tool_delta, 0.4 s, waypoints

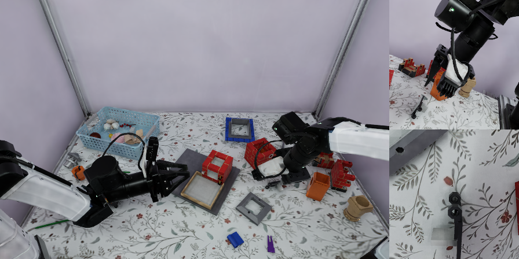R 269 575 459, -6 96 28, -21 -29 93, 44. L -33 461 382, 97 -10 24, 20 -32 -93, 33. Camera 678, 0 64 77, 100 1 0

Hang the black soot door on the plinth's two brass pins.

R502509508498501500499 L500500500501500500501
